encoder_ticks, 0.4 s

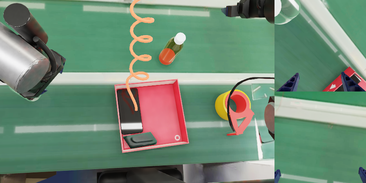R joints -48 -18 -6 -97 -17 102 -87, 543 -220 247, 58 9 -81, 16 -99 1, 103. L joints -19 78 -7 -121 78 90 0, 320 332 213, 15 -2 -99, 77 -63 13, 59. Camera 146 200 833, 22 -15 -96, -4 -99 14
1496,1845,1978,940,1850,3205,1054,103,1833,2939,1967,668,2937,3072,2049,59

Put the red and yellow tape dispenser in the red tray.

1496,1845,1978,940,1850,3205,1054,103,1941,3008,2091,668,2922,3072,2221,60
